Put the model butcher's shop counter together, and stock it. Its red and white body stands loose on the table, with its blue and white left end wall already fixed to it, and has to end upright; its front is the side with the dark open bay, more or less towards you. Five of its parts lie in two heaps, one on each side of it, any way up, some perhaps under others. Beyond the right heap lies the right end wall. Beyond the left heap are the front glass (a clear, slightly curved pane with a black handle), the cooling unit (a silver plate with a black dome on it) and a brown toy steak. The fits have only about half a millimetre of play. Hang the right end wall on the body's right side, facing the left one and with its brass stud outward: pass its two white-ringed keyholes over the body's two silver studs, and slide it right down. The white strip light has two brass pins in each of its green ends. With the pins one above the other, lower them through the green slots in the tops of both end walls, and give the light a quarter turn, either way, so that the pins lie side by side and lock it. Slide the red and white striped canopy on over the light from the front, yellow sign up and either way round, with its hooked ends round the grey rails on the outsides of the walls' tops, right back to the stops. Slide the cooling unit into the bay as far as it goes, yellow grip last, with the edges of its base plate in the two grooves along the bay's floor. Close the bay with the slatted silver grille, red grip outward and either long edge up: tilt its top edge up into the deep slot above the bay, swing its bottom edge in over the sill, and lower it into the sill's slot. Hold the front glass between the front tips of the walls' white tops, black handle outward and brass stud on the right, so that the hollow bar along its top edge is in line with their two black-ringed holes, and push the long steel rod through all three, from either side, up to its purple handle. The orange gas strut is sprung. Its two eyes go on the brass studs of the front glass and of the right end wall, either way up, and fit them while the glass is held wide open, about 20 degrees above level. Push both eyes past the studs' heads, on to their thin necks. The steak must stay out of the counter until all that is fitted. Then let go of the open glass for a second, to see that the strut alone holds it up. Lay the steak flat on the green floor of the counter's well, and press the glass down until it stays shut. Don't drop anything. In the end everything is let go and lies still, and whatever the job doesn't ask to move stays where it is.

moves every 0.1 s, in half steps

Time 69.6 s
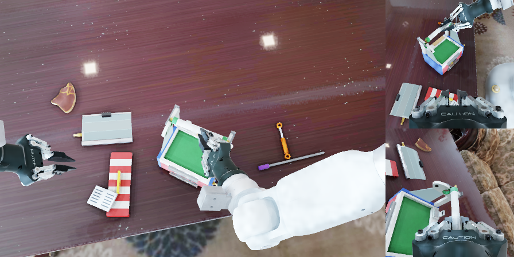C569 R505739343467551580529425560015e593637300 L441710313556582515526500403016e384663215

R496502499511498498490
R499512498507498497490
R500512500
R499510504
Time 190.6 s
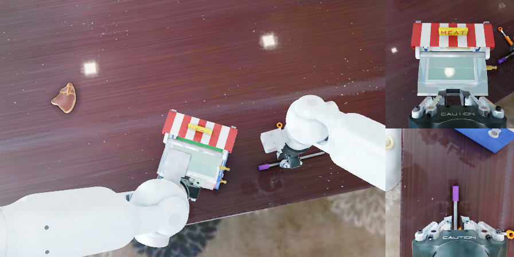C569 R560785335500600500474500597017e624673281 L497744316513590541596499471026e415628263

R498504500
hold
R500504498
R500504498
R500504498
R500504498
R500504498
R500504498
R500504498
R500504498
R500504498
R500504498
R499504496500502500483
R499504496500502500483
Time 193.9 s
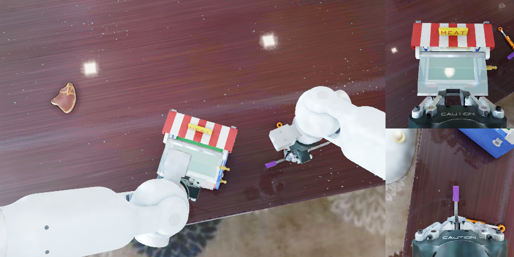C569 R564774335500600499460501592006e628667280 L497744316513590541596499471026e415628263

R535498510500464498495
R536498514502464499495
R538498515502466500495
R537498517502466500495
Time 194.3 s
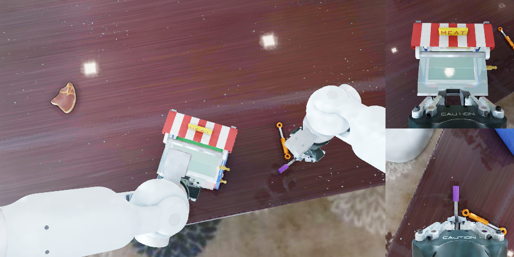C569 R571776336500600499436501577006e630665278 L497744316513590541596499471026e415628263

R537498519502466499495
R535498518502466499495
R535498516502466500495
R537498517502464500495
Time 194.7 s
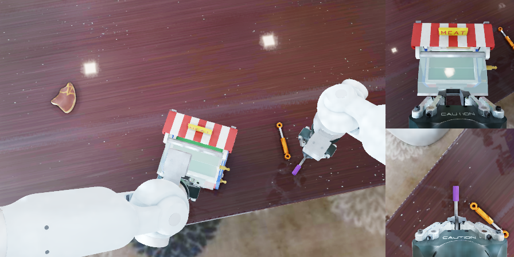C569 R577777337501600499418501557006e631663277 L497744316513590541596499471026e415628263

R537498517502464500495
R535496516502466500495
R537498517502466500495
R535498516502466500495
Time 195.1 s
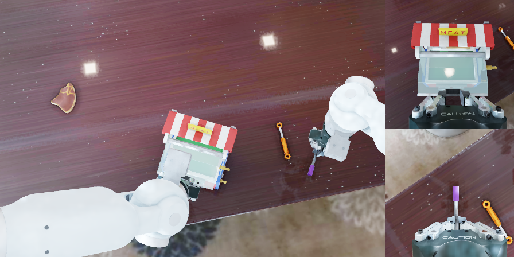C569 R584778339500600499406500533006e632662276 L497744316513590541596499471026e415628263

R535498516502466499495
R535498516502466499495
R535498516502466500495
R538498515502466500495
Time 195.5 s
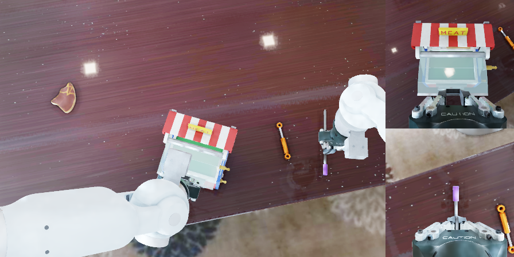C569 R591779340500600500400500508006e633659276 L497744316513590541596499471026e415628263

R534498514500468500495
R537492517501470496495e451388552
R541488520503476495495e459422534
R527490515503488497495
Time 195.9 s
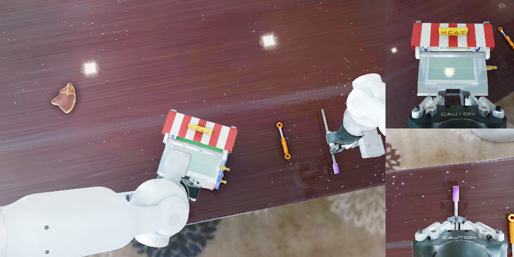C569 R596779341500600499401500489006e626643284 L497744316513590541596499471026e415628263

R516492512502490499495
R511494513502486500495
R514496511502486500495e481476512
R516494512502484499495
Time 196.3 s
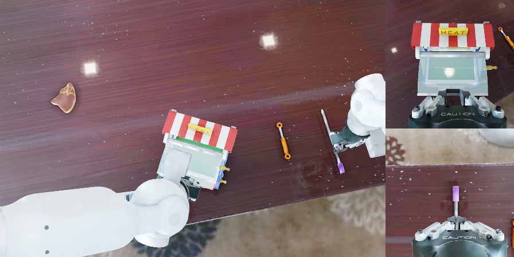C569 R599780341500600499402500479006e623640285 L497744316513590541596499471026e415628263

R515494514502486499495
R506494510502494500495
R502494509e488486507
R501494506e488486507
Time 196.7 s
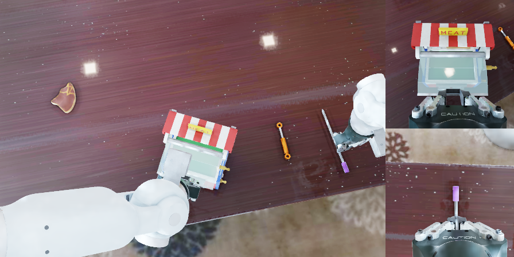C569 R600780342500600500403500475006e622639286 L497744316513590541596499471026e415628263

R500492510
R498492510
R496494509
R499496506
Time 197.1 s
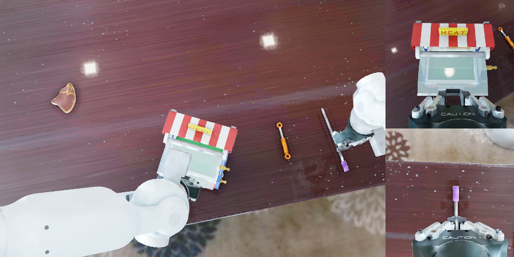C569 R600779342500600500403500475006e622638286 L497744316513590541596499471026e415628263

R501496504
R501498504
hold
hold
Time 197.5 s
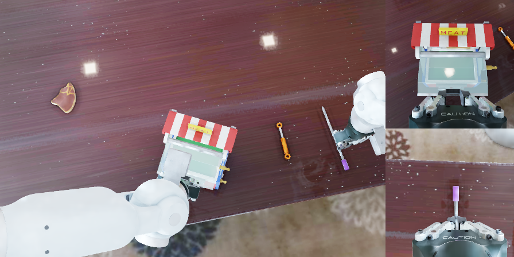C569 R600779343500600501403501475006e621638286 L497744316513590541596499471026e415628263

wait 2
R498510500
R500520502
R500522500e471496520
R500518502e466488521
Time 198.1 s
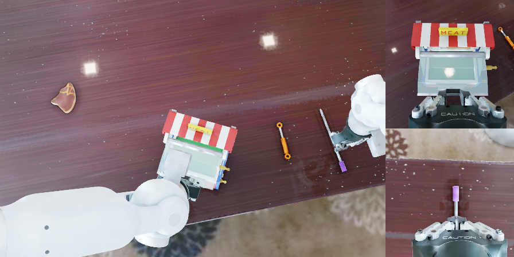C569 R599783343500600500403500475006e619638288 L497744316513590541596499471026e415628263

R503510503
R503510503
R500514500
R500516498e469492517
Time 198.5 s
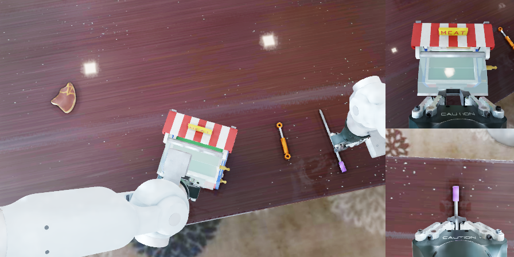C569 R600785344500600501403500475006e616639290 L497744316513590541596499471026e415628263

R498510500e472488516
R502504499
R500500500
R500500500
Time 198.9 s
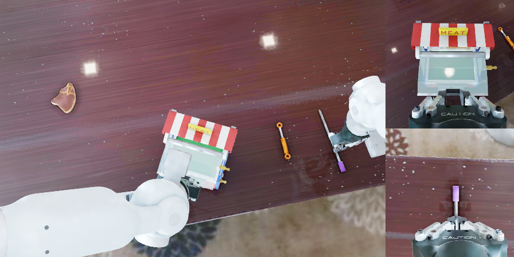C569 R600785344500600500403500475006e615638291 L497744316513590541596499471026e415628263

hold
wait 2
R500500500500500500514
R500500500500500500509
R500500500500500500507
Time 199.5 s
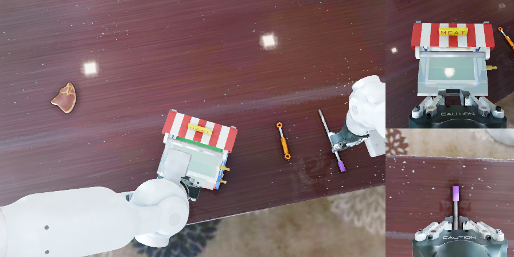C569 R600785344500600501403500475014e615638291 L497744316513590541596499471026e415628263

hold
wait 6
R500468500
R500436500
R499422504503512505500
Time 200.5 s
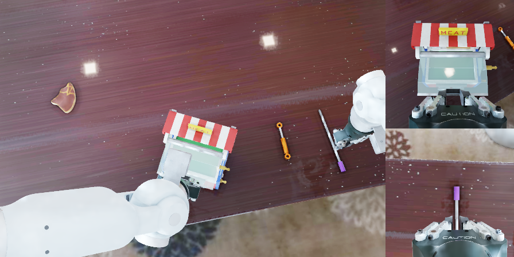C569 R600777344500600501403500476014e617633289 L497744316513590541596499471026e415628263

R496430499504522507500e509436478
R501458494506530508500e502448484
R501476496506534508500
R502488490504536509500
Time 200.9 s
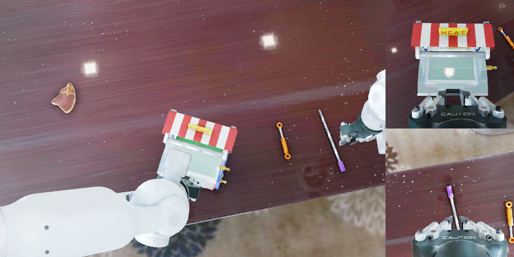C569 R600769343495600505400495499014e620625284 L497744316513590541596499471026e415628263

R501488494506536510500
R499488494506536510500
R500490492506536510500e522488476
R500492492506536510500e522490474
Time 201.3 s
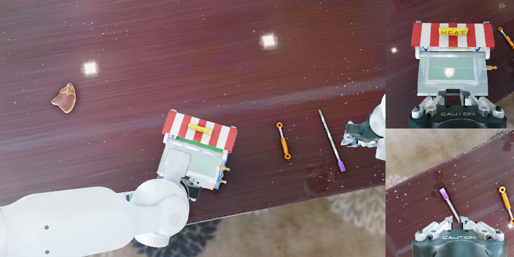C569 R600767343490599512404487526014e626624279 L497744316513590541596499471026e415628263

R501492488506536510500
R501494486506536510500
R499494487506536510500
R499496487506536510500
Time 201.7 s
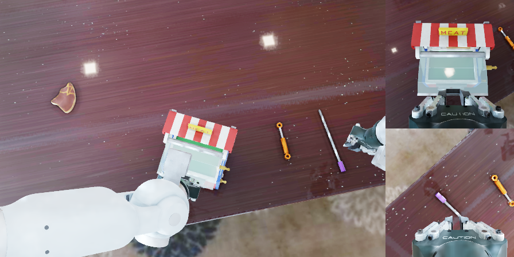C569 R601766341488597520416479550014e632624272 L497744316513590541596499471026e415628263

R499496485506536510500
R499498485506536510500
R497498485506534512500
R498498483506534512500e539524454
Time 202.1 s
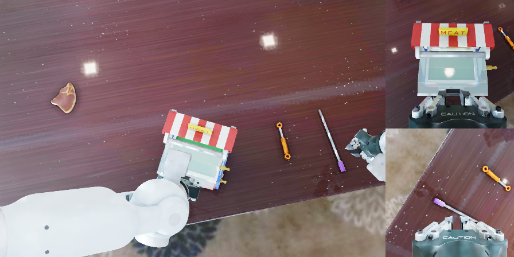C569 R601766339488595528433471569014e639626265 L497744316513590541596499471026e415628263

R500498484506536512500e540528452
R495496487505536513500
R496496489505536513500
R497498487505536513500
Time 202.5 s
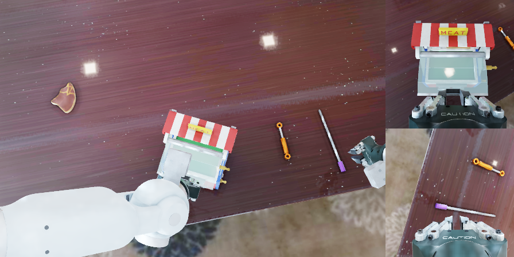C569 R602766336488593534457464583014e646632255 L497744316513590541596499471026e415628263

R495498487505534515500
R494496488504534517500
R498494491504534517500
R498496491504534517500
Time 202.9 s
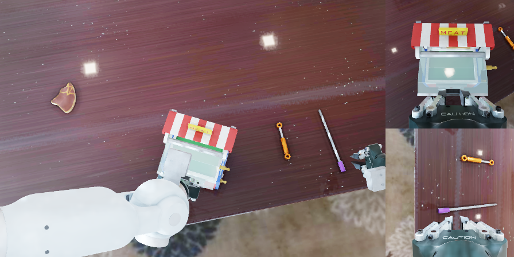C569 R603766333487591539483459590014e651638245 L497744316513590541596499471026e415628263

R496496491506534520500e525548438
R496496489505532522500e524554432
R497498485503532521500
R499496487503532521500
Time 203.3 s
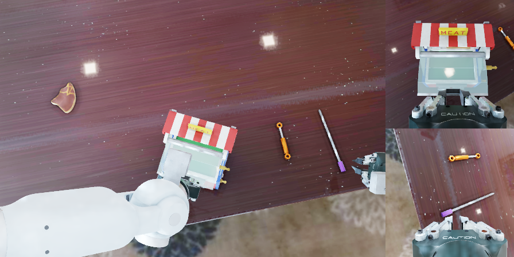C569 R603766330484588545511456589014e655648232 L497744316513590541596499471026e415628263

R498494491503530523500
R500496492504530526500
R499496494505530524500
R500498492503532523500e500526455
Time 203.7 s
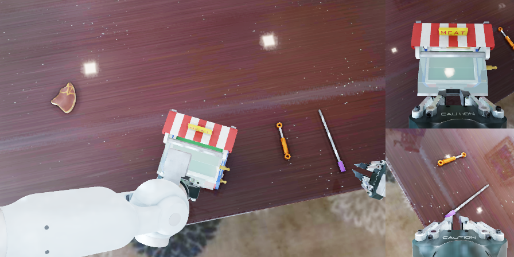C569 R603766328480584551538459583014e656658219 L497744316513590541596499471026e415628263

R499496494504530526500e497520458
R503502488503530523500
R501506486503530523500
R498504491503530523500
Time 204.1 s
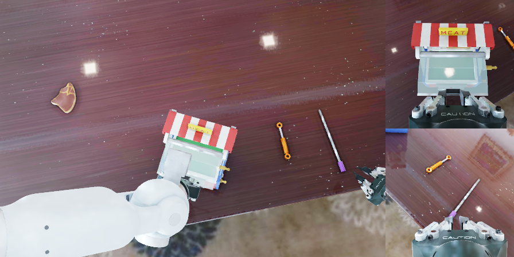C569 R604766326478579557562466571014e655664210 L497744316513590541596499471026e415628263

R497506493502530525500
R499508496502530525500
R499510494502530525500e486534462
R501510496505530524500e484534463
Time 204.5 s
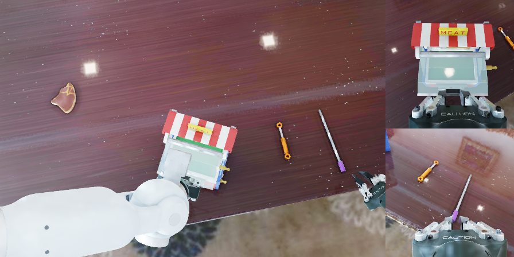C569 R604768325478574564581478554014e652672201 L497744316513590541596499471026e415628263

R501514496503530523500
R499516496501528523500
R500512500504526519500
R500508500503520515500
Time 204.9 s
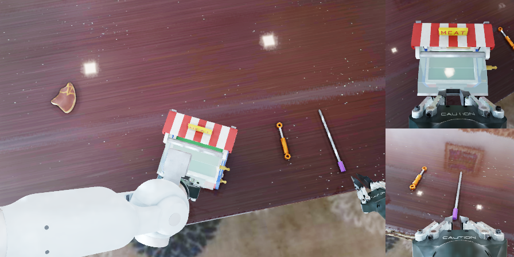C569 R605771324479570569592490538014e647680193 L497744316513590541596499471026e415628263

R499510498503518515500
R502510500502522517500
R500514498500520516500
R501504502501510506500
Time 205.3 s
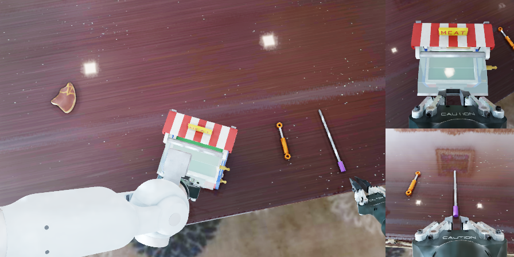C569 R605773323481567572597500525014e643686189 L497744316513590541596499471026e415628263

hold
hold
hold
hold
hold
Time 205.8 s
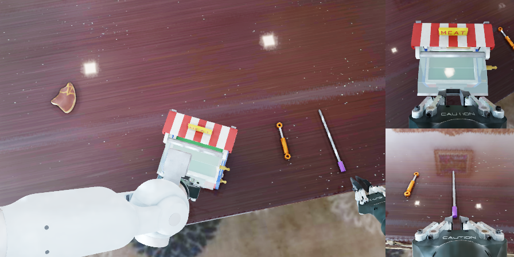C569 R605773324482567572597499525014e643687189 L497744316513590541596499471026e415628263

hold
hold
R494518515500500500511
R492532527500500500511
R496530526500500500507
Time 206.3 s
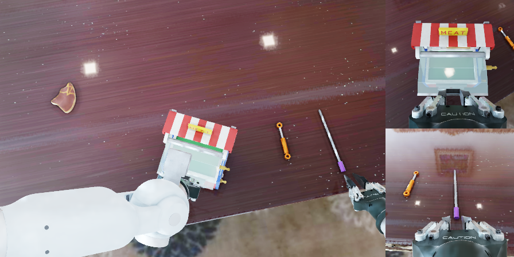C569 R604776327482567572597500525023e643690192 L497744316513590541596499471026e415628263

R498524524
R497522522
R498520518
R499516514
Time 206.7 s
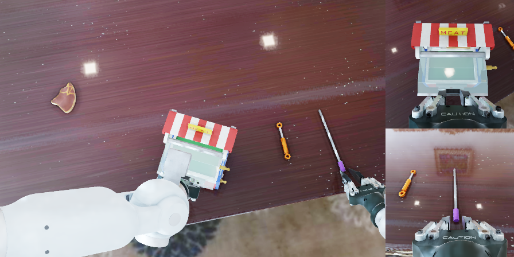C569 R603780331482567572597499525024e642693196 L497744316513590541596499471026e415628263

R500510508
R499508506
R498510508
R498512510
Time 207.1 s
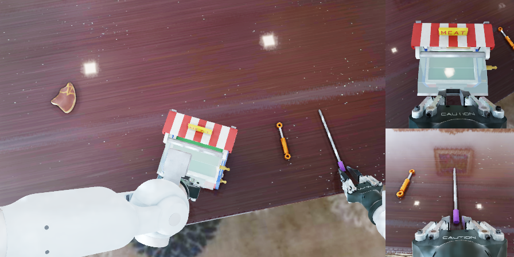C569 R602782333482567572597499525024e641695198 L497744316513590541596499471026e415628263

R497512512
R498510508
R501506504e489514495
Re491512494
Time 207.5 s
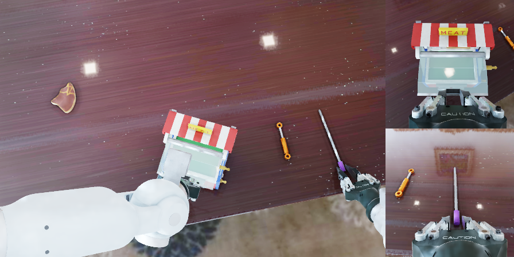C569 R602784334482567572597499525024e640697198 L497744316513590541596499471026e415628263

hold
hold
hold
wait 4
R498500500500500500476
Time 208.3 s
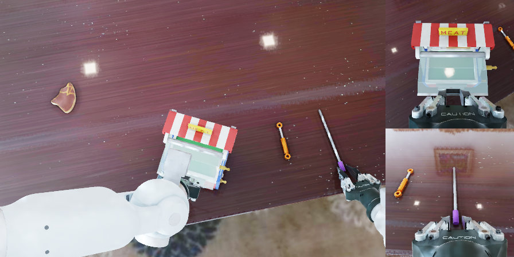C569 R602784334482567572597500525019e639698198 L497744316513590541596499471026e415628263

R498498500500500500476
R500498500500500500485
R500500500500500500490
R499500498500500500490
R499500498500500500490
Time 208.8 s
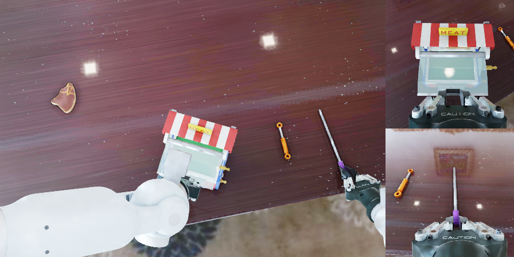C569 R602783334482567572597500525011e640697198 L497744316513590541596499471026e415628263

R500478498
R502456500
R490432498502490500490
R479420491502482500490
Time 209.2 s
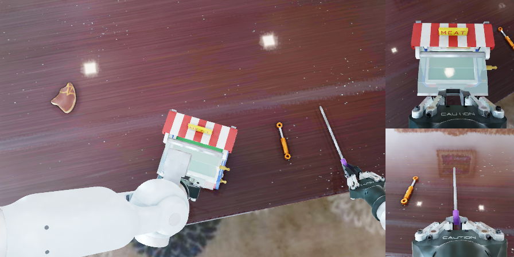C569 R601774333479567571596500529011e643692197 L497744316513590541596499471026e415628263

R469434483500472500490
R460452476500464500490
R461466474500462500490
R461470474500464500490
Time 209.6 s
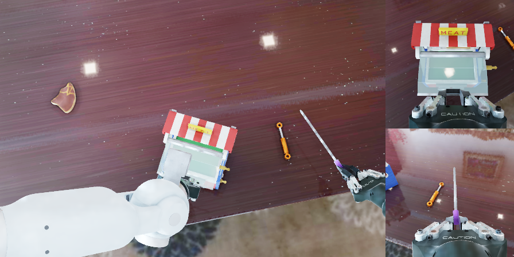C569 R592764329461566564586501552011e649681200 L497744316513590541596499471026e415628263

R463470475500464498490
R463470475502462499490
R462468477502462500490
R465472475500464500490e520450539
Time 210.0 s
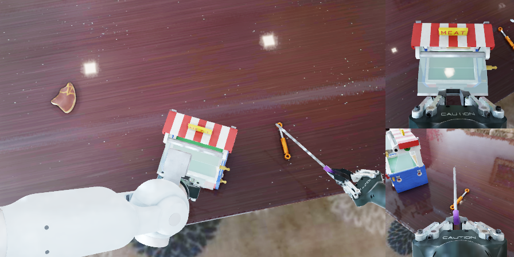C569 R583757323445566552568500573011e653672205 L497744316513590541596499471026e415628263

R467470476500464500490e518450545
R465472475500462500490
R464472477500464498490
R464470477500464498490
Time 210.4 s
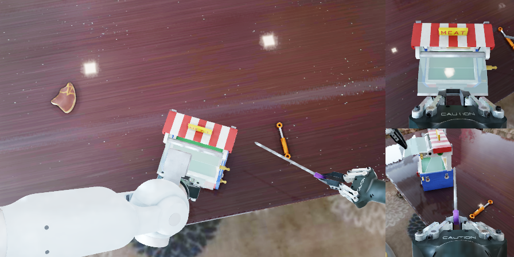C569 R575751317433566535546500589011e655663214 L497744316513590541596499471026e415628263

R462466479502462500490
R464468479502462500490
R480484489500480500490
R496496499e500482516
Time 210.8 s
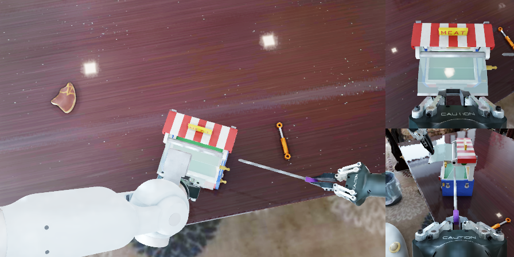C569 R569746314427565522528499596011e656657223 L497744316513590541596499471026e415628263

Re501490504
hold
hold
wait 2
R491498504
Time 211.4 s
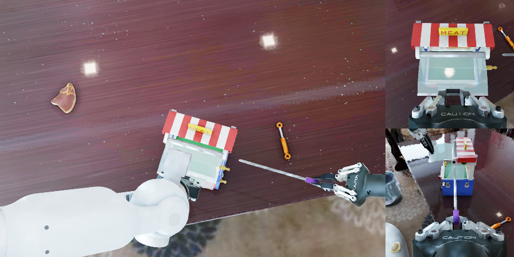C569 R569746314427565522529500596011e656656224 L497744316513590541596499471026e415628263

R481498504
R473498502
R473498502500500498490
R477498501
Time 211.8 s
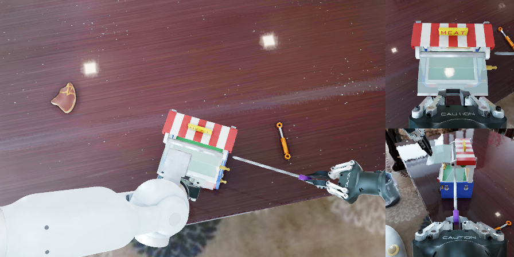C569 R565746315428566523529499596011e656652229 L497744316513590541596499471026e415628263

R480498499
R483500502e495470532
R483500502
R482504498
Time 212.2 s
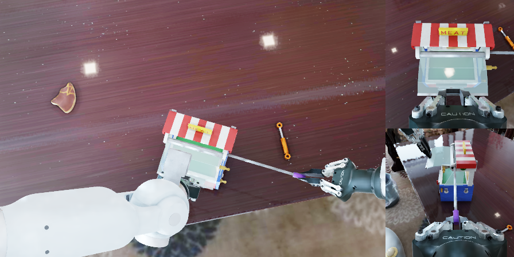C569 R562746317428566523529499596011e655647234 L497744316513590542596500471026e415628263

R482502498
R478496499
R475494500e490474533
R478494499e492478527 L505500497
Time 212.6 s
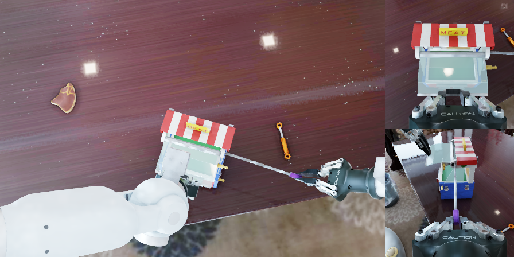C569 R561748317430567523530499595011e654644238 L496744316512590542596500472026e415627263

R477488501 L507500496
R473486500 L507500496
R473484500 L508500494
R476484498501496504490 L510500494
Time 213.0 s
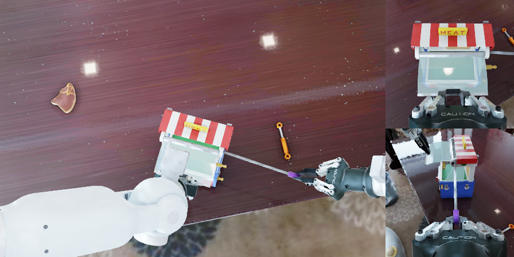C569 R560748318430568523530500595011e653642241 L496744317512590542596501472026e415627263

R478484497501496504490 L512500493
R480482497503496505490 L512500493
R482482498503496507490 L512500493
R482482498503496507490 L512500493
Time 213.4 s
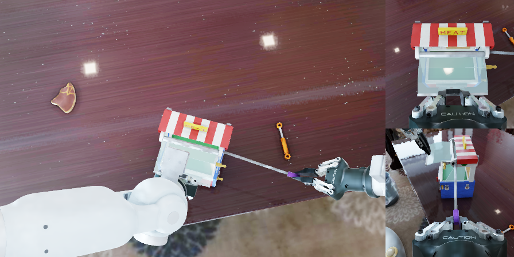C569 R559748318430568522530500595011e653641242 L496744317512590542596501472026e415627263

R482484498 L512500493
R480484497 L512500493
R480484497 L512500493
R482484498 L512500493
R482484498 L512500493
R482484498 L512500493
R482484498 L512500493
R482484498 L512500493
R488486497501498502490 L512500493
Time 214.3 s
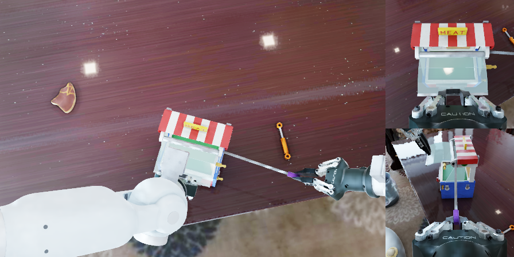C569 R559748318430567522530500595011e653641242 L496744317512590542596501472026e415627263

R494490499 L512500493
R497492497 L512500493
R501496496 L512500493
R505498497500500500490 L510500494
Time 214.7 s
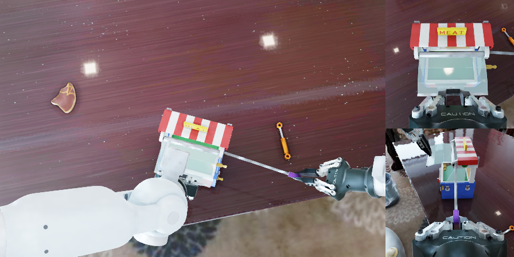C569 R560748317429567522530499596011e653642240 L496744317512590542596500472026e415627263

R511502498 L510500494
R507502497 L507498496
L505500497
hold
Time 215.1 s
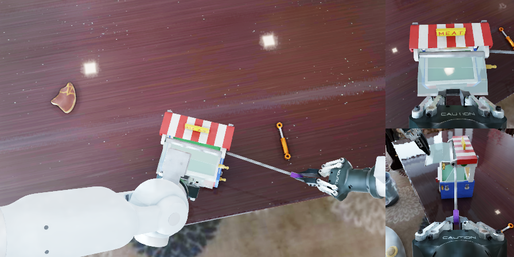C569 R561748317429567523530499595011e654643239 L497744316513590542596500471026e415628263

hold
hold
L494502501500496500490
L490506500500492500490
L489504502500492502490
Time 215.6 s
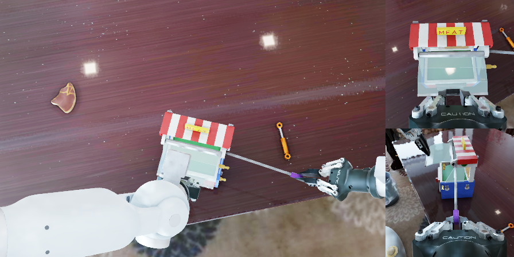C569 R561748317429567522530499595011e654643239 L497745315513590542596499473026e415628263

L489502504
L490500508
L489500510
L489500510
